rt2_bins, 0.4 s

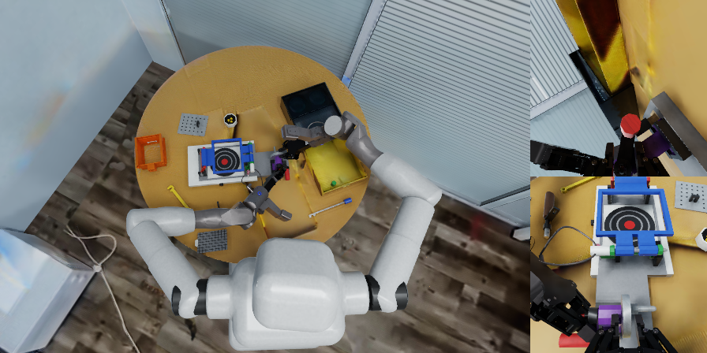R 494 -23 121, -4 69 -72, 100 7 0, 19. L 444 -24 84, 76 -55 -34, -2 51 -86, 24. Camera 38 52 1227, 31 -1 -95, -2 -100 0

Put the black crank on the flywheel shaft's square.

0 129 128 129 129 128 128 191 128 128 128 128 128 128 168
